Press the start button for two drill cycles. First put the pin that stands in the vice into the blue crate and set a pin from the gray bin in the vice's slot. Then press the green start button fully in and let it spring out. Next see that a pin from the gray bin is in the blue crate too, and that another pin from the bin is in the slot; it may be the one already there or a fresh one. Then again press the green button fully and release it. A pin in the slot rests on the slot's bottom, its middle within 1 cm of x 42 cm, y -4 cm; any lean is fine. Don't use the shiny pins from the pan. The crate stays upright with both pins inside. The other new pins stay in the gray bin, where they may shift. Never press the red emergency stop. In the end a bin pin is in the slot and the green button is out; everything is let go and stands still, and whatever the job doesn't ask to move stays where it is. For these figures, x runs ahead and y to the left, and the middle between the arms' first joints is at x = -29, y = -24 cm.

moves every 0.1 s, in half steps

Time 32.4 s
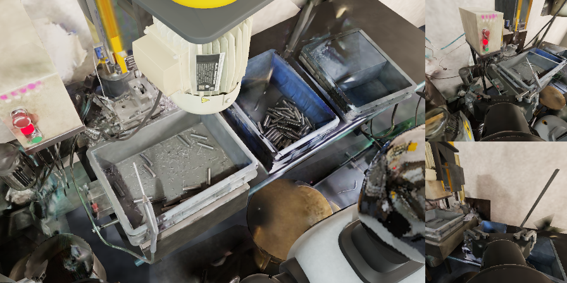C557 R638685420430527566568499573102e692703290 L402689303503560580600500496102e473670200

R479502501500498500491
R458506505500496500491
R427508506498492500486e519464508
R408510506498490498490e526448514
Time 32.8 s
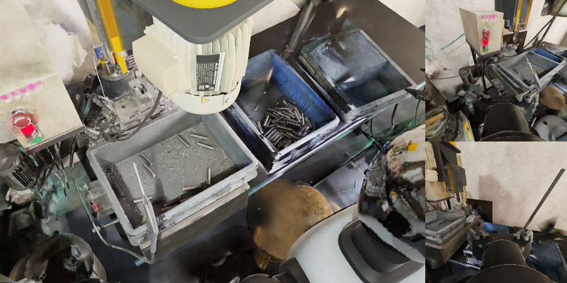C557 R628686422428526564566499575089e694701292 L402689303503560580600500496102e473670200

R386520505497488495486
R372520506497486497490
R364518504498486498486e534454567
R364516504498486500490e534440575
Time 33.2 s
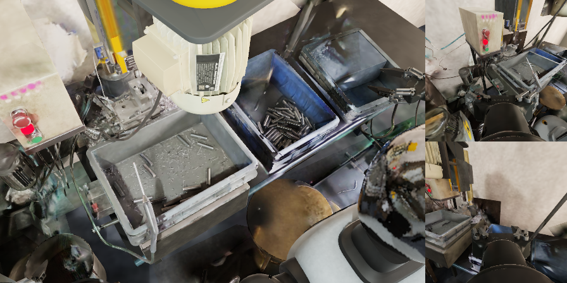C557 R604688424424528559561499579073e699693304 L402689303503560580600500496102e473670200

R363524499497486497486
R365522500498486498491
R363518497498488500486
R365518498498488500490e504448636
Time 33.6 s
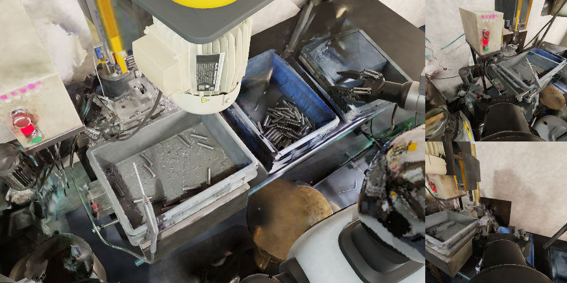C557 R577692426420529553556500583057e703685327 L402689303503560580600500496102e473670200

R364518494500488498486e491444646
R368522494498490498490
R366522492498490500486
R366522494498492500490
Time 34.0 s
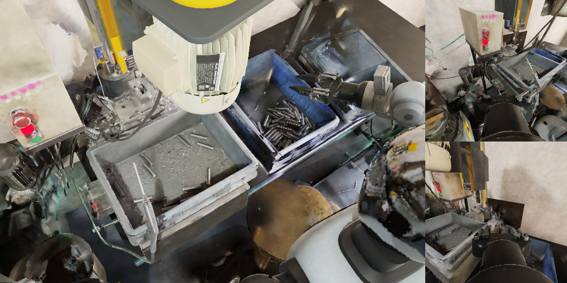C557 R550695426418529549551500586041e696674358 L402689303503560580600500496102e473670200

R368522494498494498486
R368520494498494498490
R370520495498496500489
R370522495500498500494
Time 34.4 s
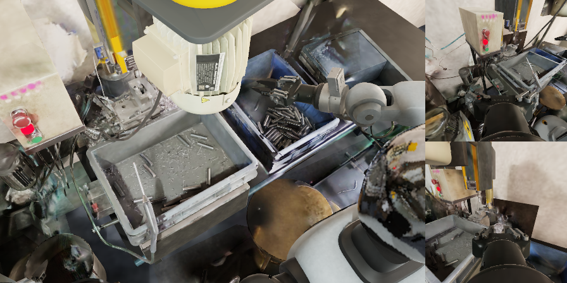C557 R524698426417529547550501587026e676666386 L402689303503560580600500496102e473670200

R368522492
R368520494
R369518499500502500500
R371518499
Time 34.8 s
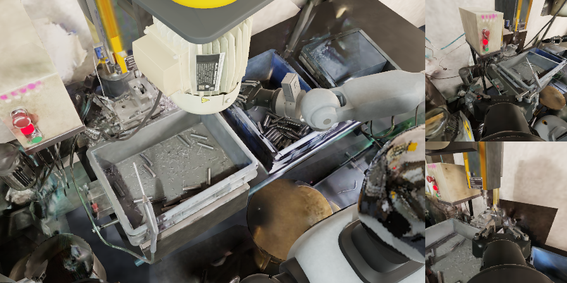C557 R497702426417529548550500586025e648664404 L402689303503560580600500496102e473670200

R369518497498504500500
R370518503498508500500
R368516505500508498500
R371518509498510498500
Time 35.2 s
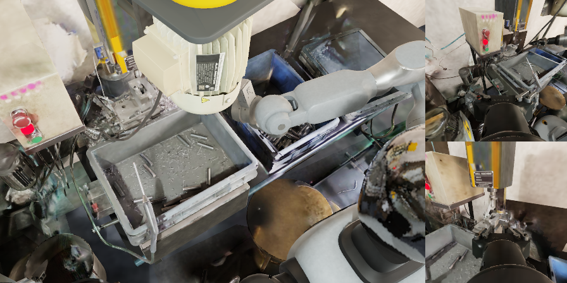C557 R471706426420531552555501584025e618666410 L402689303503560580600500496102e473670200

R385516517498510498500
R399518522499510496500
R428516529499510496500e413496484
R449512525498508498500e440494486
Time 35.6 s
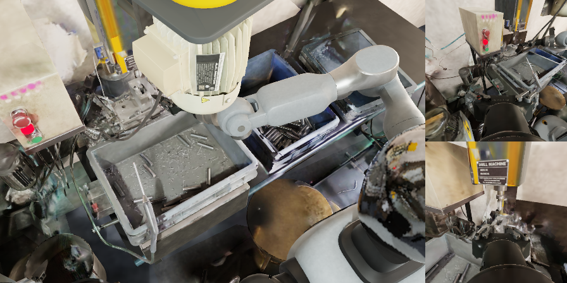C557 R453709430425534556560500580025e598667409 L402689303503560580600500496102e473670200

R477506519
R492502506
hold
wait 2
R490506506
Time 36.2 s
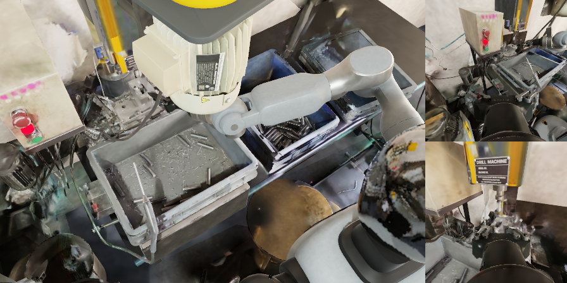C557 R451710432425534557561500579025e594667408 L402689303503560580600500496102e473670200

R480510514
R470516522
R465520529
R469520528
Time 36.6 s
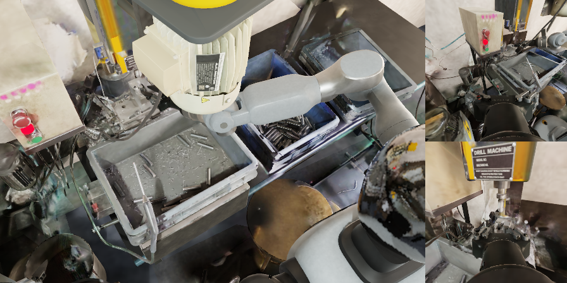C557 R444713435425534557561501579025e589669407 L402689303503560580600500496102e473670200

R476518525
R487508513500500498475
R497504505500500498475
R500498500500500500485
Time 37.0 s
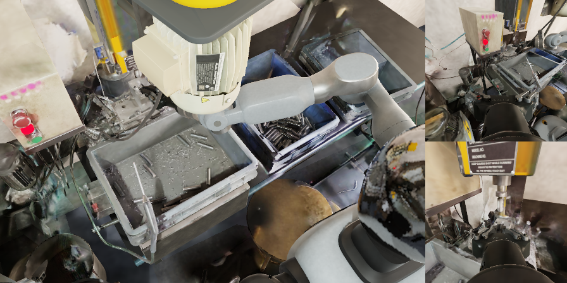C557 R442715438425534557561500579010e587670406 L402689303503560580600500496102e473670200

R500498500500500500491
R500498500500500500491
R500498500500500500491
R503486495507500504491
R506474491514500509491
R507468487518500512491
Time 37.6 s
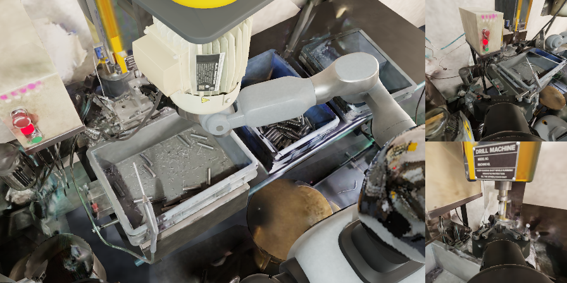C557 R442711437424526560561497579010e587670406 L402689303503560580600500496102e473670200

R509468488518500512491
R509468488518500510491
R509466488518500510491
R512468484511500507491
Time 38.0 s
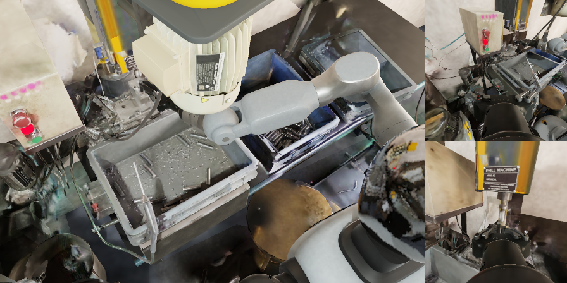C557 R444704434423513562562492578010e589669406 L402689303503560580600500496102e473670200

R515472479
R528466469504496493491
R540466460507494485491
R573488496521488472491
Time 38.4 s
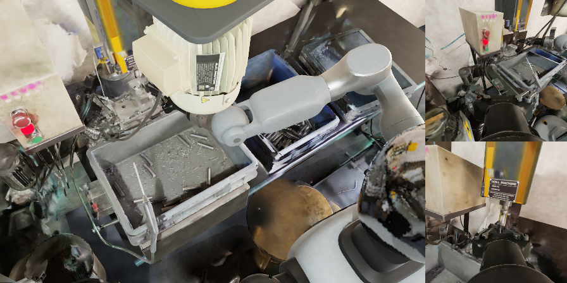C557 R451699428421516560557483580010e595662407 L402689303503560580600500496102e473670200

R598520531530482460491
R613546569529488462491e608462510
R605558569525490465491e595478505
R601576570518492465491
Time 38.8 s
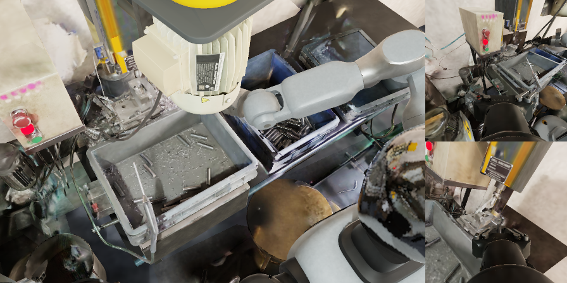C557 R469708437421526556542456580010e612655409 L402689303503560580600500496102e473670200

R596574573517492469491
R597578571517492469491
R597582571517494469491
R595582569515494469491
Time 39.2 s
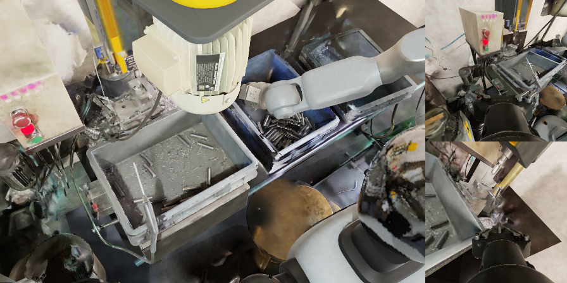C557 R490726452425538554521437575010e625651408 L402689303503560580600500496102e473670200

R595584567513494468491
R598584565513494468491e536504496
R596586563514492466491e531508499
R595590559512492466491
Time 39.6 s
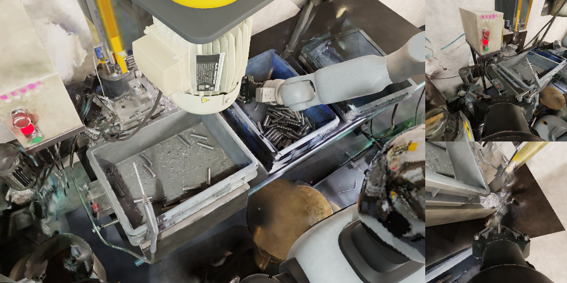C557 R506741462430548553502428569010e630651407 L402689303503560580600500496102e473670200

R596592557511492468491
R594594556511492468491
R594596554512492466491
R587602549512490464491
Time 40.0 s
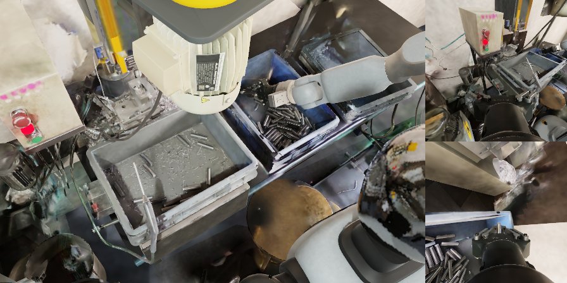C557 R527763474441561553476424561010e629653408 L402689303503560580600500496102e473670200

R582604545512488464491
R578608543512486464491e475540511
R577612540511486461491e471548512
R564610533510488463491
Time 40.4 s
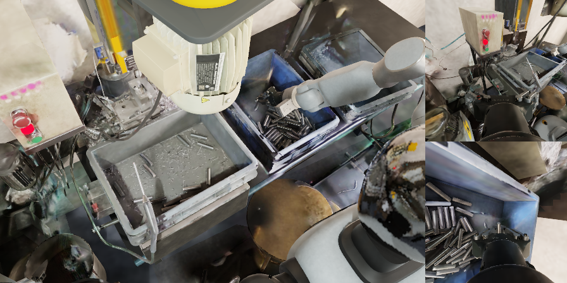C557 R543785482454571553450429550010e623660410 L402689303503560580600500496102e473670200

R549604528512488466491
R529580515508490473491
R517560508504492481491
R505526507504496491491
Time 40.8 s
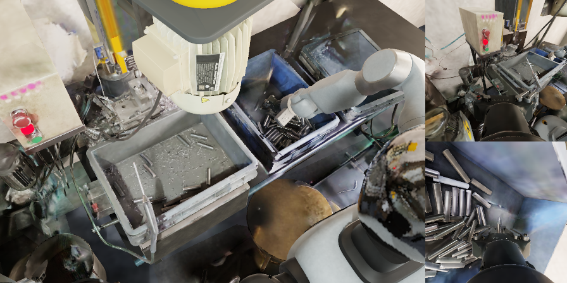C557 R548800485462575554436437543010e614667411 L402689303503560580600500496102e473670200

R503508503
hold
hold
R500500500500500500514
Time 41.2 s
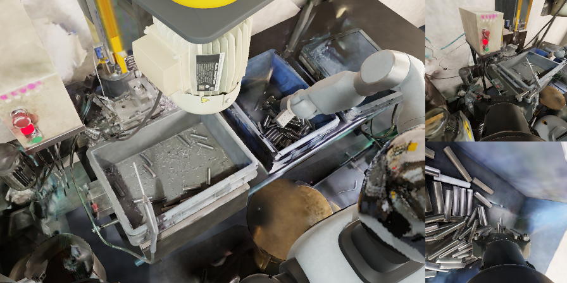C557 R548800485463575554435437543010e613668411 L402689303503560580600500496102e473670200

R500498500500500500514
R500500500500500500511
hold
hold
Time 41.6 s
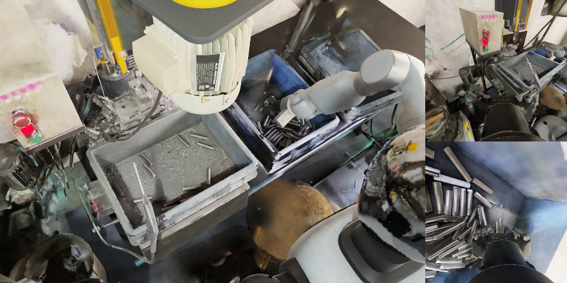C557 R548800485463575554435437543022e613667411 L402689303503560580600500496102e473670200

hold
R498482498496498499500
R497464495492494498500
R486428482486490497500
R480408469481488494500
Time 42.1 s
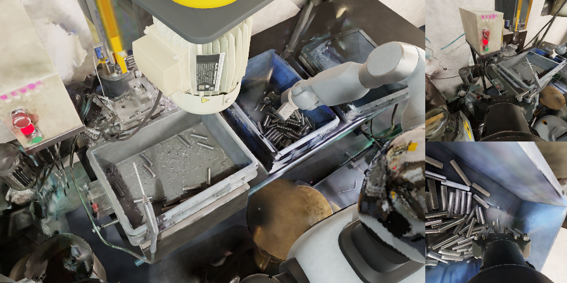C557 R547792481463581546431443545022e615659410 L402689303503560580600500496102e473670200

R462392452481486494500
R455390438481484496500
R448394422479482495500e516424477
R448394422481482496500e516434477
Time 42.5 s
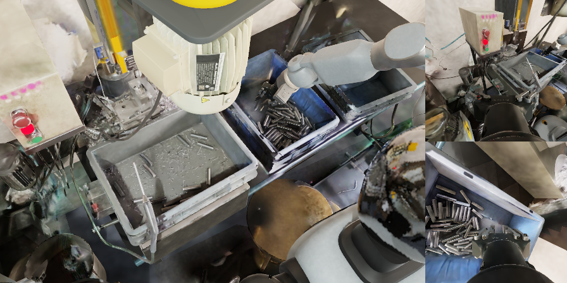C557 R540773470463588531424453545022e616643406 L402689303503560580600500496102e473670200

R442398421482484498500
R445402420482484498500
R442404413482482498506
R443406415482482496506
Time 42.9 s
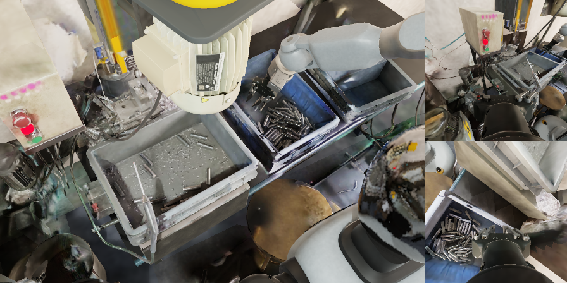C557 R528752450463592511417462541025e616631400 L402689303503560580600500496102e473670200

R442408413482482496505
R442410413484482498500e493476486
R442414411484480498500e494486490
R440418404482480498500
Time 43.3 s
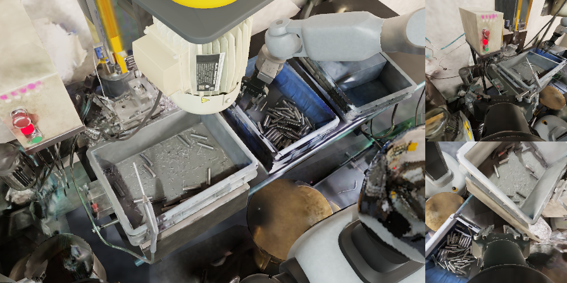C557 R518735431466594493411470535029e614626397 L402689303503560580600500496102e473670200

R436432401480478497500
R434446395480476497500
R434482393482476496505e450526511
R434510386483474494505e441544517
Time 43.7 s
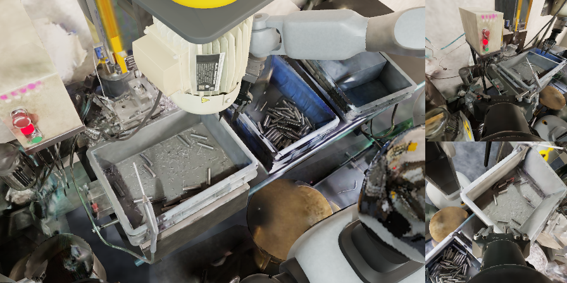C557 R505727409472593476405477523031e604627397 L402689303503560580600500496102e473670200

R443550391486476491500
R451574401491476488500
R467588419497478487500e426566512
R475592437501480486500e435576514
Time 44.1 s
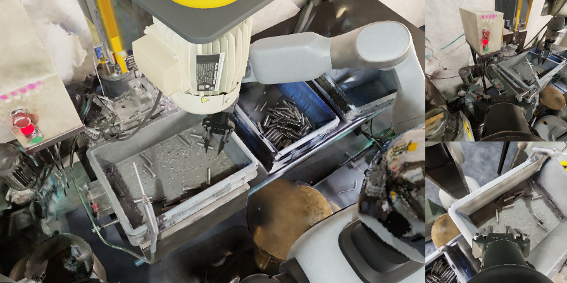C557 R497742392485594469401487508033e589637398 L402689303503560580600500496102e473670200

R485572458500486490500
R490552473502488492500
R495524493503494497500
R498508498e498520508
